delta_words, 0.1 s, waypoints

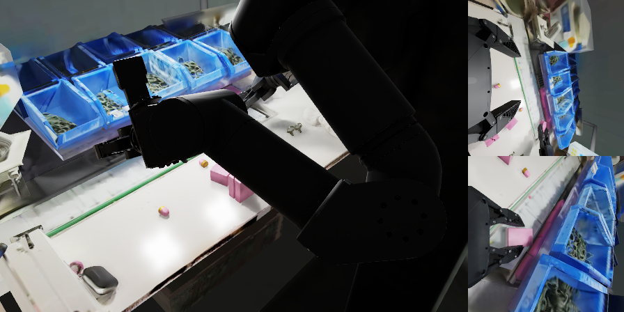R -11 653 1044, -69 71 14, 21 0 98, 50. L -205 482 652, -38 59 71, 88 0 47, 108. Camera 692, -1 62 78, 100 1 0

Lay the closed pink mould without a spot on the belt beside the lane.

R left 1 away 1 tipaway 0 close 13
